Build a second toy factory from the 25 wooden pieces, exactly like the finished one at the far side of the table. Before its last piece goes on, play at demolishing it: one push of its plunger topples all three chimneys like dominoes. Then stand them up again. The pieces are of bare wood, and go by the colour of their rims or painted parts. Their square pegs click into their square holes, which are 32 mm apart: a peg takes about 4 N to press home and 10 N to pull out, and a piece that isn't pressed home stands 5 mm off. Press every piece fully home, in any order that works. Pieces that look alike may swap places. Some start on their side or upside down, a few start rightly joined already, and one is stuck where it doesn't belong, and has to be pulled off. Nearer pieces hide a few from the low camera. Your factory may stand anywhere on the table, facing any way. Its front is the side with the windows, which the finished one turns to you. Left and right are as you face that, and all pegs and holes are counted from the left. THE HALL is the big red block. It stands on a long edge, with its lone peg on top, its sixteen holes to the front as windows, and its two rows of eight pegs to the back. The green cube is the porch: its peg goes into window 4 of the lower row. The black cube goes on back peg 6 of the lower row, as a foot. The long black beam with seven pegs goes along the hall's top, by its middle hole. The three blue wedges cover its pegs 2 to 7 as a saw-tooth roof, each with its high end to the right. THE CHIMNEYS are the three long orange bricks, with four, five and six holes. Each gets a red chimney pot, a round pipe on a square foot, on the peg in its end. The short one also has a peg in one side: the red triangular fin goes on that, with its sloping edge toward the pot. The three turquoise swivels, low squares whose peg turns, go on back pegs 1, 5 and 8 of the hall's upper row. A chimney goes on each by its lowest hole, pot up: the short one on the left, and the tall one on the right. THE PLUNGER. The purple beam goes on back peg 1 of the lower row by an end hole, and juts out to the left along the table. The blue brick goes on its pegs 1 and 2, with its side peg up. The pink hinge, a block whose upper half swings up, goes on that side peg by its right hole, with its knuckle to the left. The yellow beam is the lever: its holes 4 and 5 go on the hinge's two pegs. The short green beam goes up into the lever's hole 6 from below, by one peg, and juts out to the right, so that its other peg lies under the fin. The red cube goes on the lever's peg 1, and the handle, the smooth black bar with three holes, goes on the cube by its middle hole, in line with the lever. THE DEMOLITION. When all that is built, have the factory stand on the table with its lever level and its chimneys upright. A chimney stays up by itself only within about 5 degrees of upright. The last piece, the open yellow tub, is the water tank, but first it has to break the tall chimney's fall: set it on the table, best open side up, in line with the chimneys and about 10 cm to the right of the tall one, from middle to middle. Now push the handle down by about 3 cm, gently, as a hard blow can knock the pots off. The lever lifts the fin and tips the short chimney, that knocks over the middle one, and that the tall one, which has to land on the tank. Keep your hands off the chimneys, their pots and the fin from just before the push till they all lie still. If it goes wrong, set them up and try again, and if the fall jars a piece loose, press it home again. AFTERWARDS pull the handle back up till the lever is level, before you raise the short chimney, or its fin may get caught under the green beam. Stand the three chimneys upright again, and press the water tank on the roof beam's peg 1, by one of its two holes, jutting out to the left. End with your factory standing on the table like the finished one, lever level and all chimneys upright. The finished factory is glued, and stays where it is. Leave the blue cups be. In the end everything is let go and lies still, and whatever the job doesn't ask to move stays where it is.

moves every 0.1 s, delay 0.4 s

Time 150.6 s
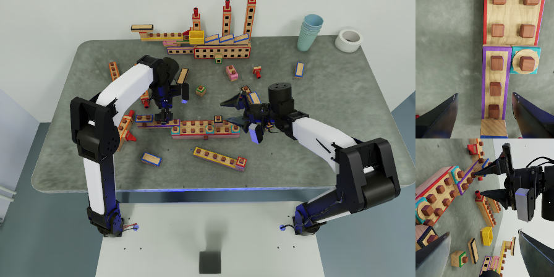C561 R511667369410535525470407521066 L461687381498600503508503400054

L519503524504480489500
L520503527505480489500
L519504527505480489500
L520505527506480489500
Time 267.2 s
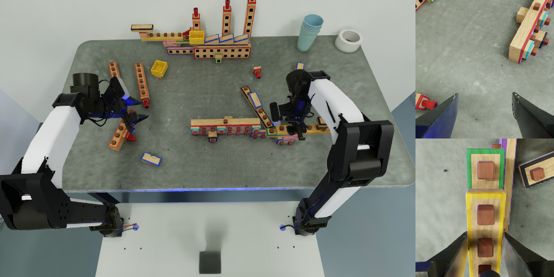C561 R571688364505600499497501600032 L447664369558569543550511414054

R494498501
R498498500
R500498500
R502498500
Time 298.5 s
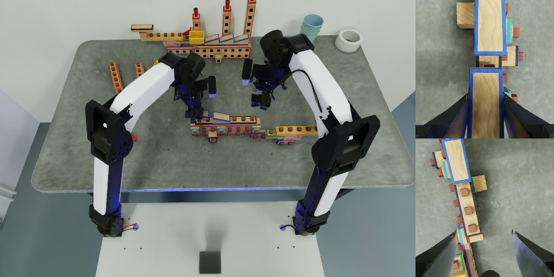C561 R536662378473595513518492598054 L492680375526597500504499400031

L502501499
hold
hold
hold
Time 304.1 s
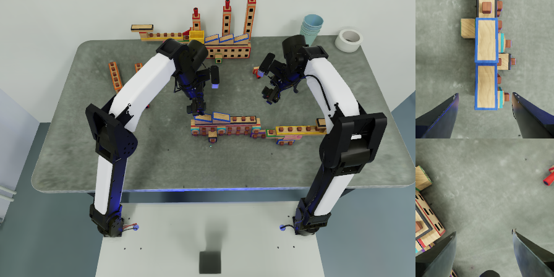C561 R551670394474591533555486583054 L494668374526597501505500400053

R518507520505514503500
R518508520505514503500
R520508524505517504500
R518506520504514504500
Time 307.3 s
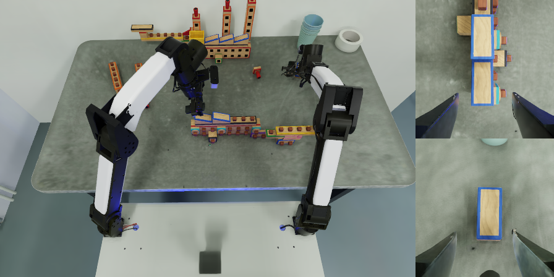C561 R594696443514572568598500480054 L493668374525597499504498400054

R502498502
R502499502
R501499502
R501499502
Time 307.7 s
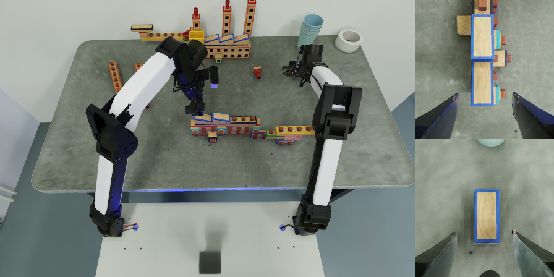C561 R595697444515572568598500478054 L493668374525597499504498400054

hold
hold
hold
hold
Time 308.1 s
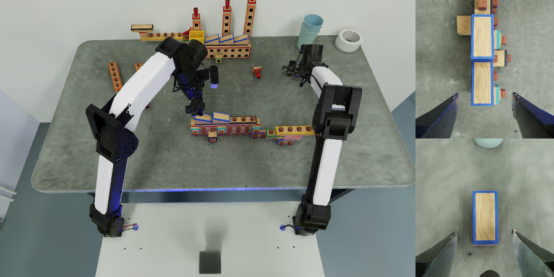C561 R596697444516571568597500477054 L493668374525597499504498400054

R502507507
R503512512
R504515512499499500500
R503509507
R503507505
R503507506
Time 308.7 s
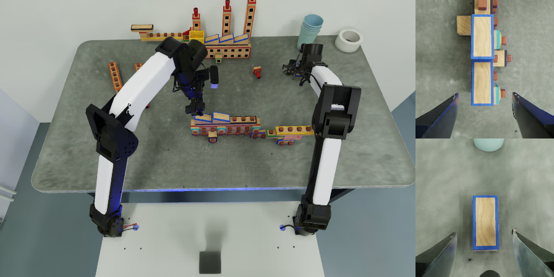C561 R596697446516570569597500477054 L493668374525597499504498400054

R502508506
R502508504
R502506504
R502507504
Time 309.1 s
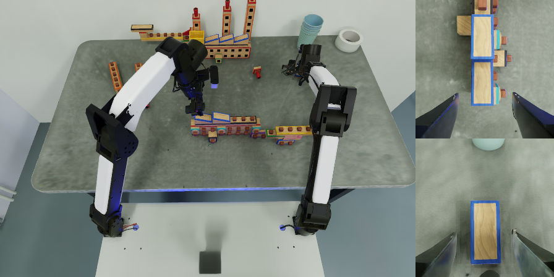C561 R597701450517570569597500476054 L493668374525597499504498400054

R502507504
R501506502
R501503500
hold
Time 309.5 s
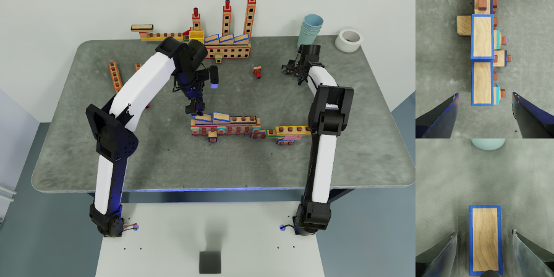C561 R598704452517570569597500476054 L493668374525597499504498400054

R501501499499498500460
R500502499499498500460
R500502499499499500460
R500502499499499500470
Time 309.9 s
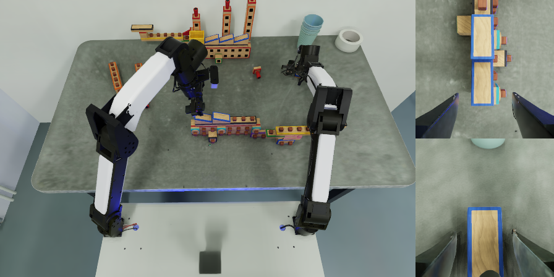C561 R599705453517571569597500476054 L493668374525597499504498400054

R500502499499499500470
R500502499500500500470
hold
hold
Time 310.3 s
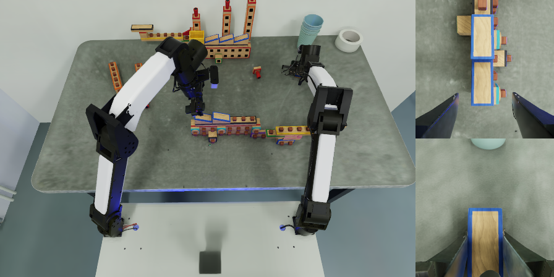C561 R599705453517571569597500477032 L493668374525597499504498400054

hold
R500502499
hold
hold
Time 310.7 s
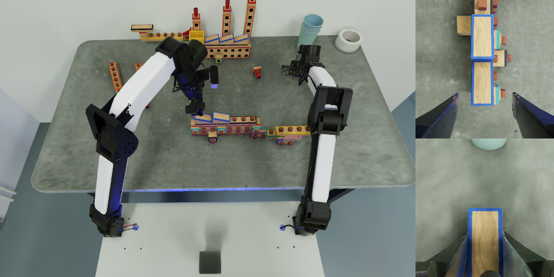C561 R599705454516570569597500477032 L493668374525597499504498400054

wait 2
R495485494499496500490
R490470489499493500490
R481466483500487500490
R476466482503483499490
R480477488503486499490
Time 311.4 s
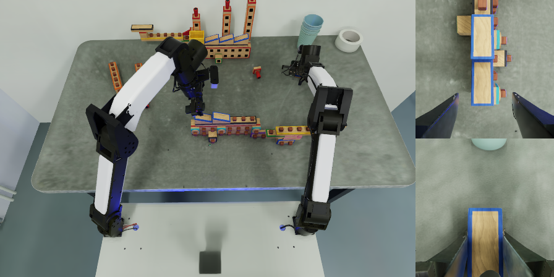C561 R599705453516571569597500477032 L493668374525597499504498400054

R478481488504485499490
R474481483504482500490
R479481489504485500490
R478479490505484500490
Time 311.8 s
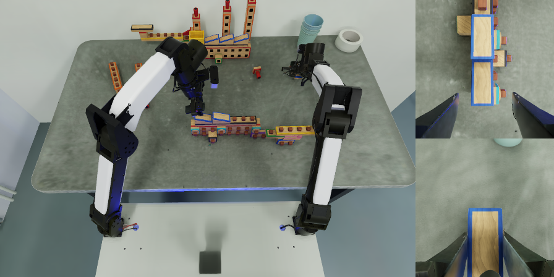C561 R593697445506573568600500491032 L493668374525597499504498400054

R474481484504482499490
R478482488504486500490
R477480488505485500490
R474482482504482500490
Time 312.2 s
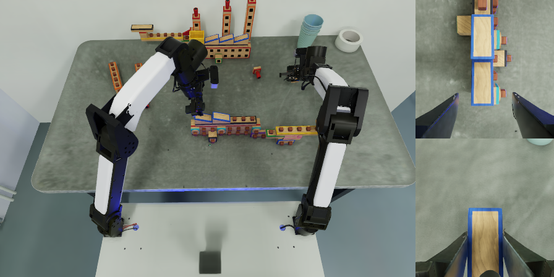C561 R586695438493573568600501509032 L493668374525597499504498400054

R478483487503485500490
R477482486504485500490
R474484481503482499490
R478484485503485500490
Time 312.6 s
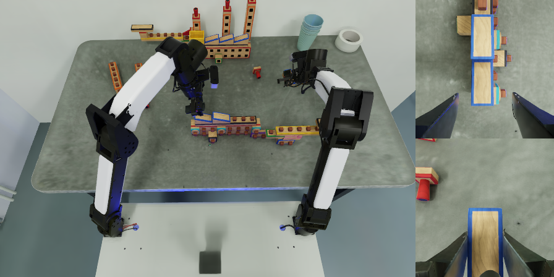C561 R578692430481573566596501527032 L493668374525597499504498400054

R477483485503485500490
R474484480503483500490
R478484484503485501490
R477483484503484501490
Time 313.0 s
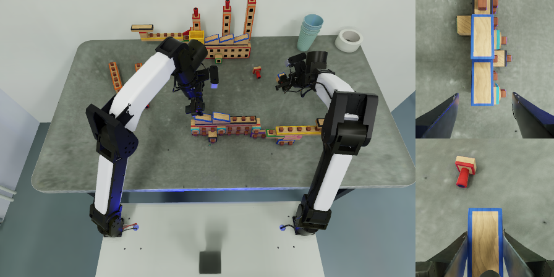C561 R572690424470573562591501542032 L493668374525597499504498400054

R475484479503482500490
R478485483503485501490
R476485482503484501490
R474484479503482501490
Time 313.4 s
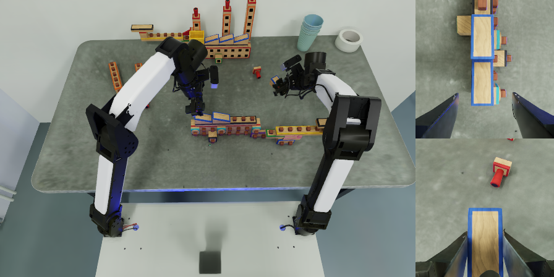C561 R564686416458572555581501559032 L493668374525597499504498400054

R477485483502485501490
R477485482503485501490
R475484478503483501490
R477483482503485502490
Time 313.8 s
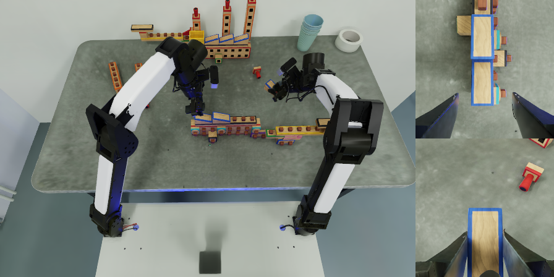C561 R557684408449572547568501573032 L493668374525597499504498400054

R477484481502484502490
R474483478502482501490
R477483483503485502490
R477482481503485502490
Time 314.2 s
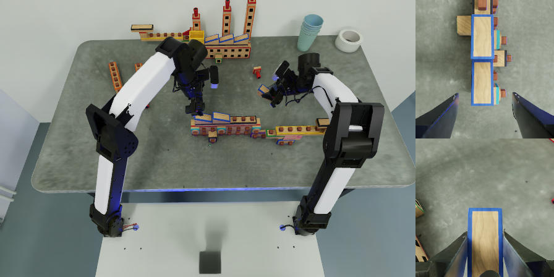C561 R549681400441572536554501584032 L493668374525597499504498400054

R475482478503483502490
R478483482503486502490
R478483481503485503490
R476483479503483502490
